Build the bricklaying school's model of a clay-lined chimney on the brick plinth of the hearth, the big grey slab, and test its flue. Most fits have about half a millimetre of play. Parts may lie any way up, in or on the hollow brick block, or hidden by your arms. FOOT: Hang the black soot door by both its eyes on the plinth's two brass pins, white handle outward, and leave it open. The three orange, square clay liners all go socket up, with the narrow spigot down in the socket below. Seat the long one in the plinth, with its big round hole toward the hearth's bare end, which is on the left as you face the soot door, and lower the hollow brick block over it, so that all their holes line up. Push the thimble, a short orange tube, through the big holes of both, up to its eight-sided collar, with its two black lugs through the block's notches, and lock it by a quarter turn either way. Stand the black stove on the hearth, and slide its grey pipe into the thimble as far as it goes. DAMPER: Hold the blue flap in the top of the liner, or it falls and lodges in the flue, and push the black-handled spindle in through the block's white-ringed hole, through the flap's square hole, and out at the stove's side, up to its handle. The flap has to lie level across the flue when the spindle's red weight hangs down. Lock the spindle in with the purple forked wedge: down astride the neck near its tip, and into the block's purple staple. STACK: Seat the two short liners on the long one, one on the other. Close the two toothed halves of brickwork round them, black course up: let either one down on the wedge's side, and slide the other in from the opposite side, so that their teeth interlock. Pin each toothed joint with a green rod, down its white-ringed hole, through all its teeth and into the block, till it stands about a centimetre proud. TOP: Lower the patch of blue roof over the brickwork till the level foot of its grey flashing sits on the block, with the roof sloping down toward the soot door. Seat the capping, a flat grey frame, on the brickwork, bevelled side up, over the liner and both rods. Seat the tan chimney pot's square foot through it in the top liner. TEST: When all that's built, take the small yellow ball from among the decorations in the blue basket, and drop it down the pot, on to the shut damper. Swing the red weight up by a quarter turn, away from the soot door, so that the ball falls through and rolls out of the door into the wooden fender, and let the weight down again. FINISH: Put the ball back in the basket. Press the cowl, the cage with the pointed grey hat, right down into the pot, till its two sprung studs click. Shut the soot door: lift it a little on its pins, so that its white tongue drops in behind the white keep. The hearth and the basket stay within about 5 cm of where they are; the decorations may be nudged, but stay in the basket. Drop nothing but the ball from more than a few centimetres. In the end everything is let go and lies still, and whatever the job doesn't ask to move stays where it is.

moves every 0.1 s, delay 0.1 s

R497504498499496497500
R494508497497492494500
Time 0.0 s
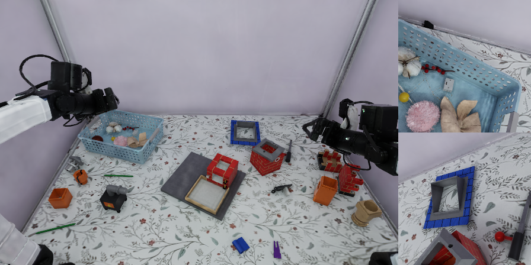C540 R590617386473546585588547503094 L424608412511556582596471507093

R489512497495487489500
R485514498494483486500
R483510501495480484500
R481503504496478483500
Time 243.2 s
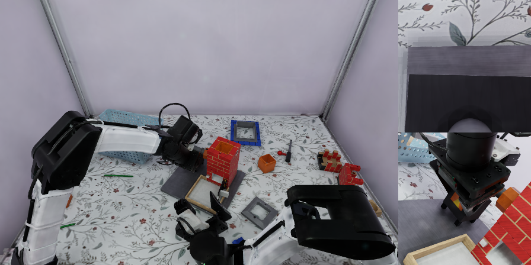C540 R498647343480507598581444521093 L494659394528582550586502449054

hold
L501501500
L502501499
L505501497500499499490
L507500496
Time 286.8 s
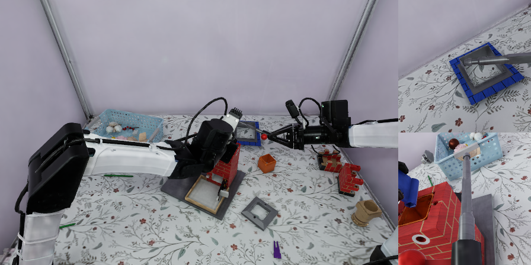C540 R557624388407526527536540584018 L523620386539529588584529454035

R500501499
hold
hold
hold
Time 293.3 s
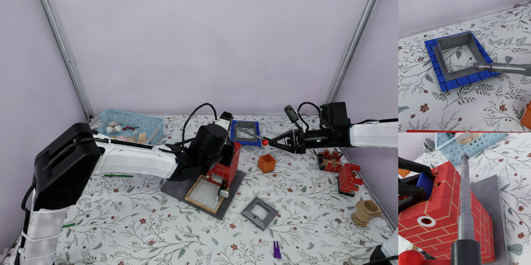C540 R557627384409533524538547580018 L525628387545534583588501452035

R514442473522500484490
R515450470524501482490
R514471469522501483490
R513486471520501484490
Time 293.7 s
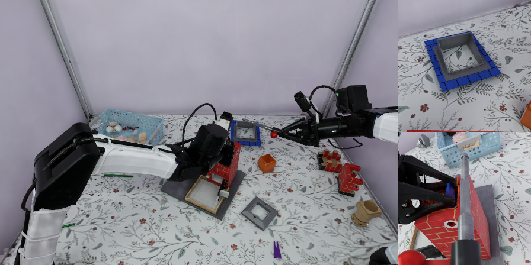C540 R560611377414539532543525586018 L525628387545534583588501452035

R510506474516500487490
R508521477511500489490
R506527483509500492490
R504526489510500494490
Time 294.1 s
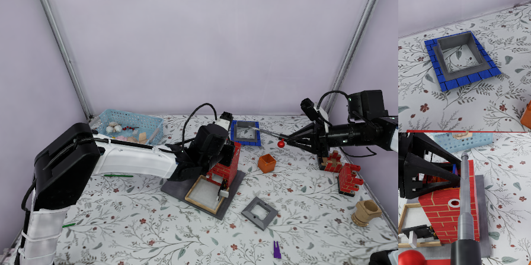C540 R563614369419545537546511588018 L525628387545534583588501452035

R503521495512499495490
R502519499513499496490
R501519502512500497490
R501519502510500498490
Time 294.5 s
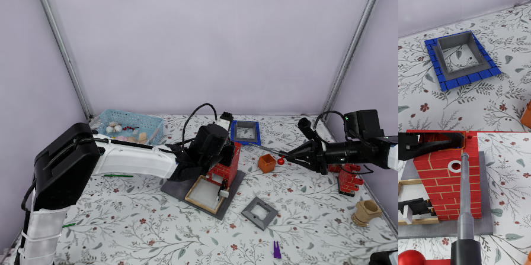C540 R565625365421548538547508588018 L525628387545534583588501452035

R500509504509500499490
R498505505508500499490
R496506506506501499490
R495507504504501499490
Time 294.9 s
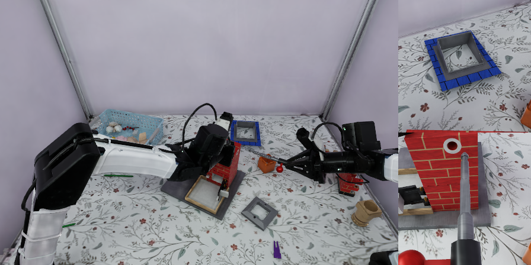C540 R565632364422547541548505587018 L525628387545534582588501452035

R491505503
R488500504502500500490
R488497505
R489498504
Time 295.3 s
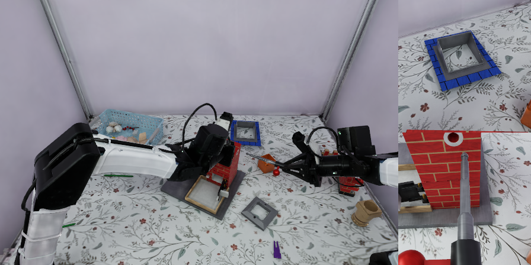C540 R563635364422548540548504588018 L525628387545534582588501452035

R490497503
R489497502502499500490
R490496502
R492497502
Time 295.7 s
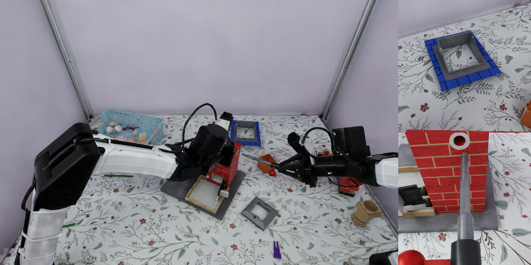C540 R560635364422548540548505588018 L525628387545534583588501452035

R492496502502499500490
R494494503503499500490
R495494503503499500490
R497494504503500500490
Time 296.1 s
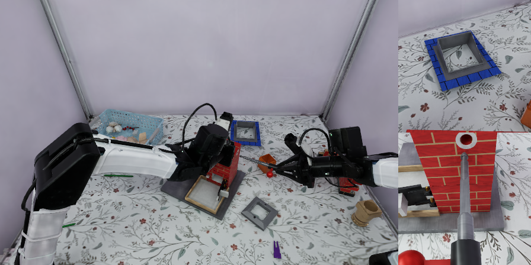C540 R559636364422549538547505588018 L525628387545534583588501452035

R497493504503500500490
R497493504503500501490
R497493503503499501490
R497494503503499501490
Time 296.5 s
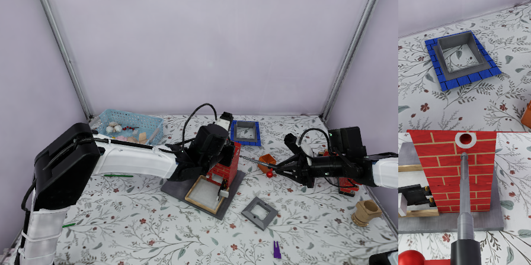C540 R558636364422549539547505588018 L525628387545534583588501452035

R498494503
R498495502
R499496502
R499496502
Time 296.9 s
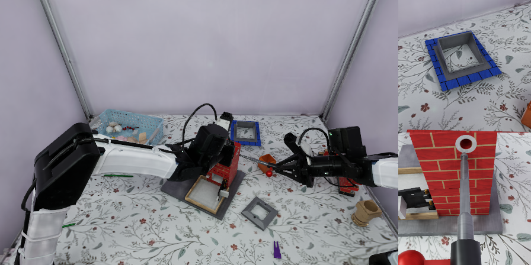C540 R558635364422548539547504588018 L524628387545534583588501452035

R499497502
R499497501
R499497501
R500498500
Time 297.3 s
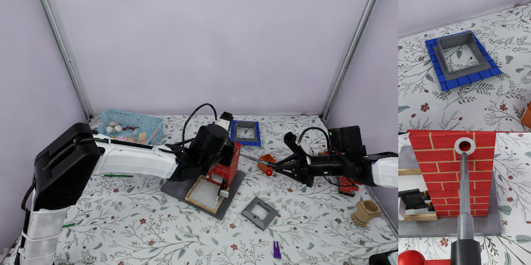C540 R558635365422548539547504588018 L524628387545534583588501452035

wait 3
R499498501501501500490
R499497503
R497497505501502501490
R495498506501503501490
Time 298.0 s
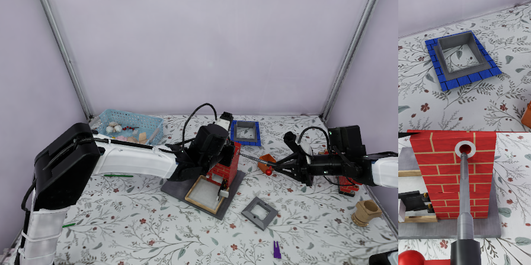C540 R558634365421547540546503589018 L524628387545534583588501452035

R494499505501503500490
R494502504500503500490
R495502503
R496502502
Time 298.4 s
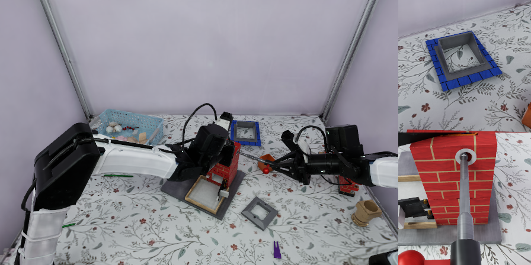C540 R556634366421547540547503588018 L524628387545534583588501452035

R497502502
R498502501
R499502501
hold
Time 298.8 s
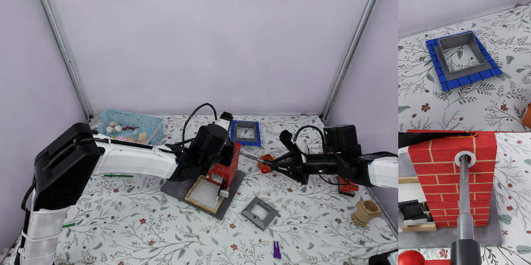C540 R555634366422547541548503588018 L524628387545534583588501452035

hold
hold
hold
hold
R501502500
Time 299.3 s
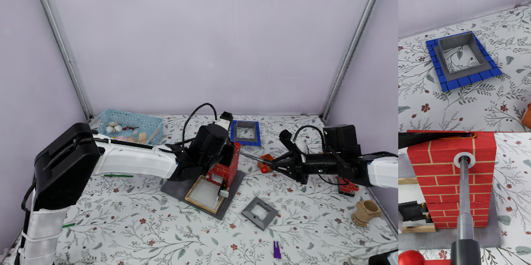C540 R555634366422547541548503588018 L524628387545534583588501452035

R501502499
R501502499
hold
hold
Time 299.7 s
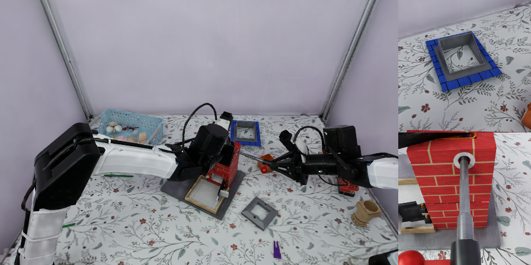C540 R555634366422546542548502588018 L524628387545534583588501452035

hold
R500501501
R499500502
R497500504
R494500505
R492500507
R492498508
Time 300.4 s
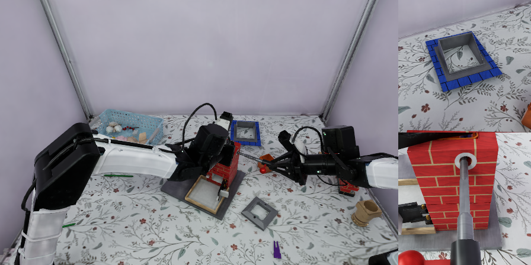C540 R554635366422546542548503588018 L524628387545534583588501452035

R494497507
R493497507
R493497507
R492497506
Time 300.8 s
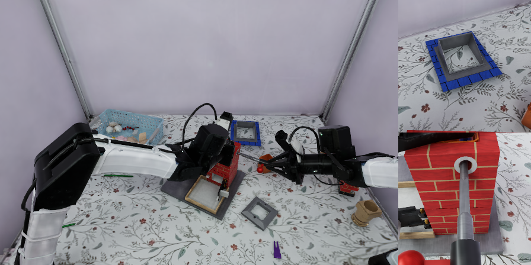C540 R552635367422546542548502588018 L524628387545534583588501452035

R493497505
R495497504
R496497503
R497498503
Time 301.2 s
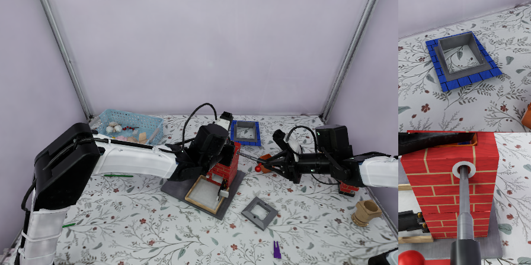C540 R551635368422546543549502587018 L524628387545534583588501452035

R497497503
R497497502
R498498502
hold
